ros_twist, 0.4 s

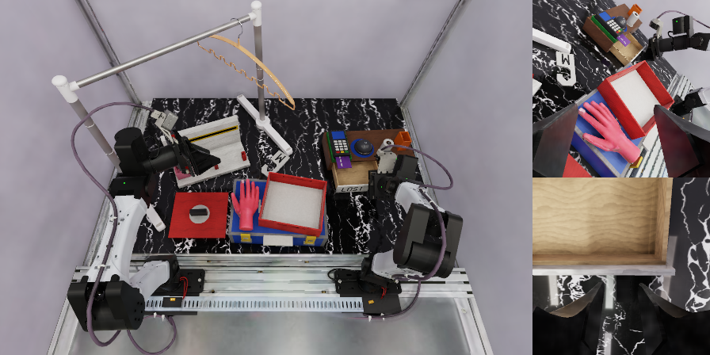R 297 -372 34, 55 4 -83, 6 -100 0, 35. L 274 168 300, 53 -84 -13, -68 -51 53, 78. Camera -171 12 947, 50 0 -86, 0 -100 0

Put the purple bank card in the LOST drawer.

right_twist: {linear: {x: -0.008, y: 0.003, z: -0.002}, angular: {x: 0.00, y: 0.03, z: 0.00}}
right_gripper: {position: 0.035}
left_twist: {linear: {x: 0.000, y: 0.000, z: 0.000}, angular: {x: 0.00, y: 0.00, z: 0.00}}
left_gripper: {position: 0.077}
